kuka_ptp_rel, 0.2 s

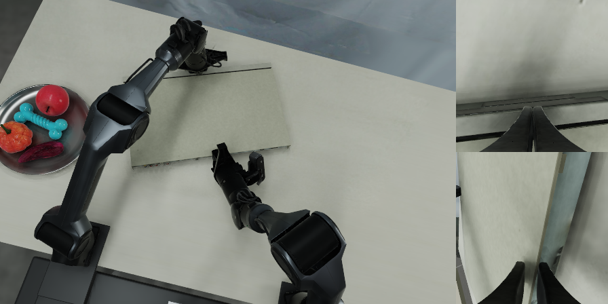R joints 26 115 -38 21 -37 84, 306 24 45, 67 48 -56, -46 -33 -83, 9. L joints -19 142 -125 0 65 -39, 531 147 55, 22 -5 -97, 40 -90 14, 0. Camera -1 6 953, 34 -1 -94, 28 -96 11

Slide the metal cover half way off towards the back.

R: PTP_REL {A1 2.42, A2 -1.20, A3 4.63, A4 1.45, A5 -3.52, A6 1.09}
R: GRIP(0.0)
